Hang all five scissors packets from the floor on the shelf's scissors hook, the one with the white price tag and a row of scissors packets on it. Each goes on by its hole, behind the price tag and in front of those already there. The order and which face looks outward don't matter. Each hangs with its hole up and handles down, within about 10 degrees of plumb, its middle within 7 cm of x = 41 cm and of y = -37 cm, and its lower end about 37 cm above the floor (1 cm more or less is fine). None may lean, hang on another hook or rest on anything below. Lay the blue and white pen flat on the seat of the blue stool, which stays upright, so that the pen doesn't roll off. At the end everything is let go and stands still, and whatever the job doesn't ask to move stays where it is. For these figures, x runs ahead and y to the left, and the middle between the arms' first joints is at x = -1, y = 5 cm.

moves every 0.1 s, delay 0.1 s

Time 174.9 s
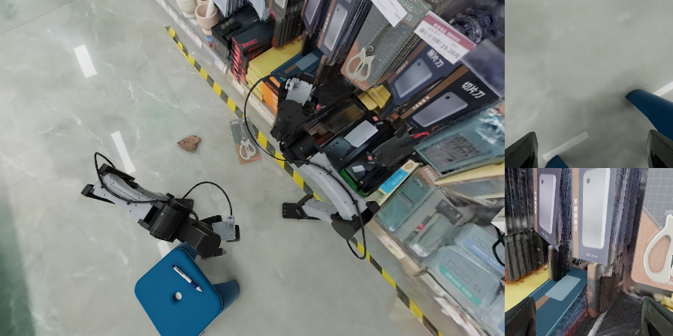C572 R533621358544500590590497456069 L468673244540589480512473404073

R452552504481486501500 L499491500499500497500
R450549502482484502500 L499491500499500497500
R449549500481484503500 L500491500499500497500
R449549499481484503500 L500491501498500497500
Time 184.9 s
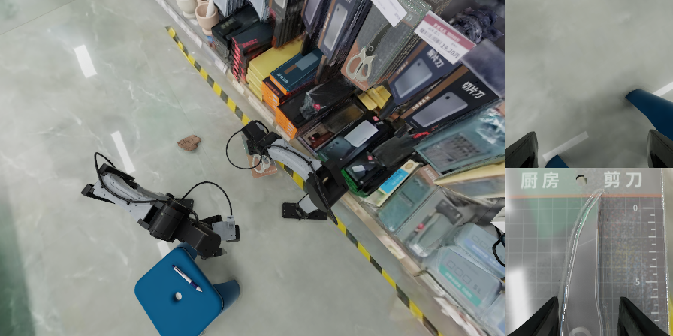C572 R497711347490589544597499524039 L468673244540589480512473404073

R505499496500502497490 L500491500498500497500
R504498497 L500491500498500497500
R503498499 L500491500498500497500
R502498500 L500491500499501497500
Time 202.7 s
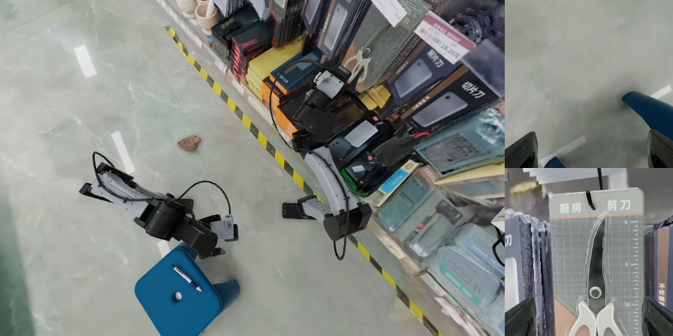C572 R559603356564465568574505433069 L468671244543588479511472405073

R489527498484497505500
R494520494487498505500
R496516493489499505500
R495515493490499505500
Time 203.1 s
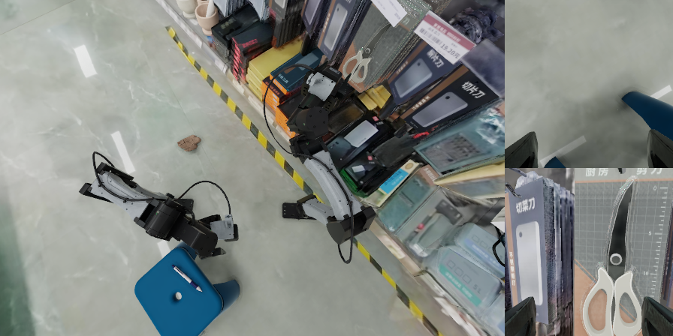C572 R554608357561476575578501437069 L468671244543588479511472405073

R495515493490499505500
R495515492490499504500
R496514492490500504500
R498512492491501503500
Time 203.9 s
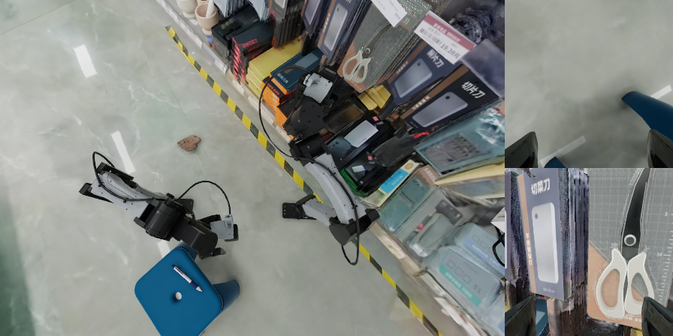C572 R550611357558486580581501442069 L468671244543588479511472405073

R504507492495503500500
R504508493495503500500
R504507493495502500500
R503507493496502500500
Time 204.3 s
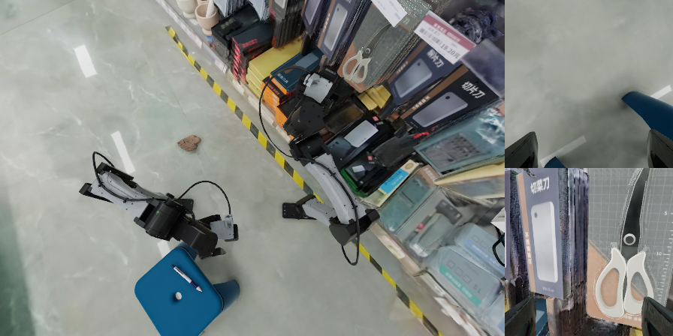C572 R550611356558487580581501442069 L468671244543588479511472405073

R504507493496502500500
R504506493496502500500
R503506493496502500500
R503507493496502500500
R503507493496503500500
R503507493496503500500
R503507493496503500500
R503506493496502500500
R504507494496502500500
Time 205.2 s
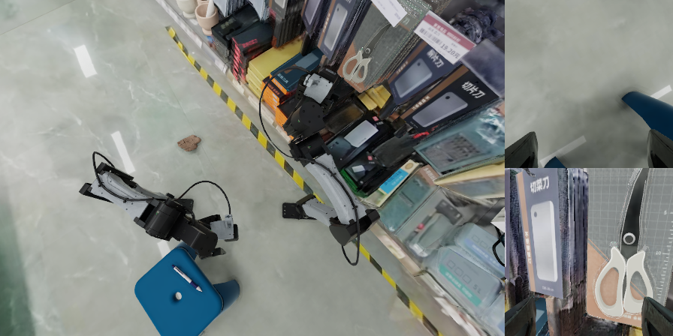C572 R550612356558487580581501442069 L468671244543588479511472405073

R503506495496502500500
R503506496496502500500
R503506496496502500500
R503506496497502500500
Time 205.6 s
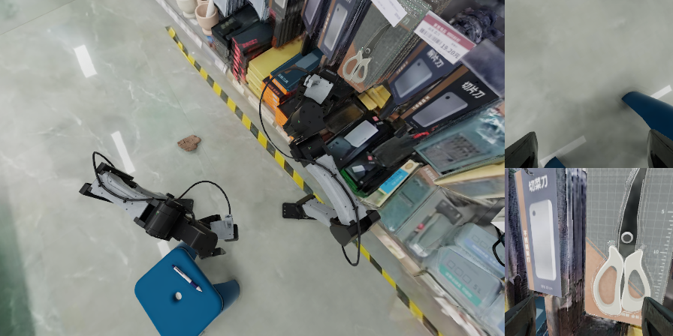C572 R550612356558487580581501441069 L468671244543588479511472405073

R503505496497502500500
R503505496497502500500
R503505496497502500500
R503505496497502500500
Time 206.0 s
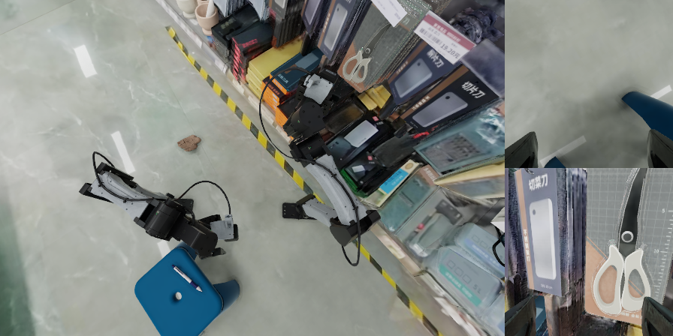C572 R550612356558488580581500441069 L468671244543588479511472405073

R503505496497502500500
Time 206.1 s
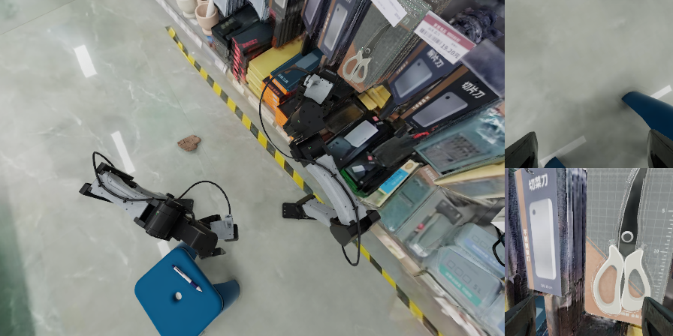C572 R550612356558488580581500441069 L468671244543588479511472405073

done
